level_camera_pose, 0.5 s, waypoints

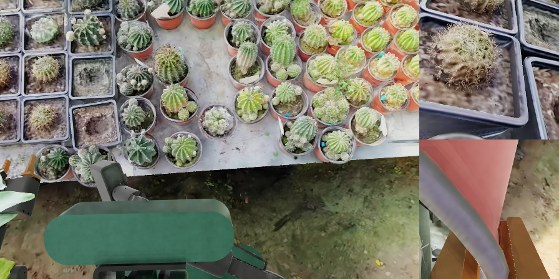R -293 909 60, -59 79 20, 27 42 -87, 5. L -483 860 111, -1 38 92, 95 -28 12, 72. Camera 1101, 0 98 19, 100 0 0
R427727265441579520527542413005 L379715278499538592595472512072

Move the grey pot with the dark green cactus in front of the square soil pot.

R426735265441579519527542413000
